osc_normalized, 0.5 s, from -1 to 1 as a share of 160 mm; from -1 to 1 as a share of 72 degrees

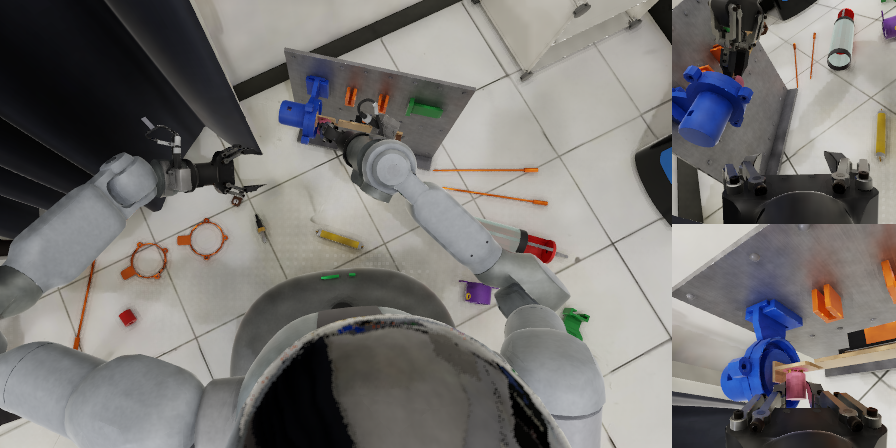R 525 23 324, 58 37 -72, -22 -78 -58, 21. L 444 174 292, 24 -75 -62, -92 3 -39, 71. Camera 123 19 1268, 18 -1 -98, -6 -100 0

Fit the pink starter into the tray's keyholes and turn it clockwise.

[0.019, -0.006, 0.001, 0.000, 0.000, 0.000, 1.00, 0.000, 0.000, 0.000, 0.000, 0.000, 0.000, -0.47]
